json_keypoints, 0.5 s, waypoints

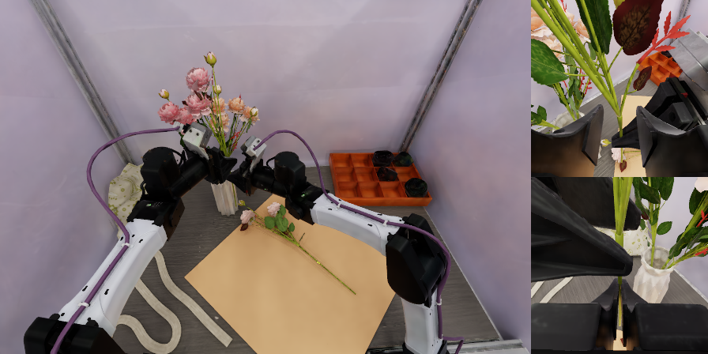R 438 132 300, 50 87 0, 87 -50 0, 4. L 437 130 376, 77 -64 0, -64 -77 0, 39. Camera -73 48 831, 69 -2 -73, -6 -100 -3
{"right": {"points": [378.8, 27.7, 300.9, 428.2, 137.7, 300.4, 448.7, 125.9, 300.5]}, "left": {"points": [345.1, 207.2, 376.3, 418.4, 107.7, 376.0, 456.1, 152.9, 375.9]}}

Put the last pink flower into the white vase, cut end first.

{"right": {"points": [378.8, 27.7, 300.8, 429.7, 136.8, 300.5, 447.1, 126.8, 300.5]}, "left": {"points": [344.8, 206.6, 376.2, 430.5, 122.0, 376.0, 443.3, 137.4, 375.7]}}
